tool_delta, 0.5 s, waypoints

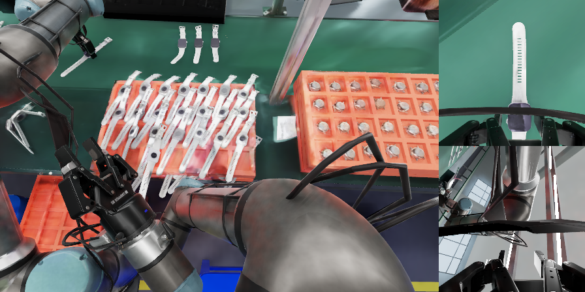R -233 338 138, -54 -43 72, -19 -77 -61, 48. L -540 696 712, 0 100 0, -77 -1 64, 52. Camera 710, -1 92 39, 100 1 0

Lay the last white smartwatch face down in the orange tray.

R500499500500500500501 L500500498500500500449
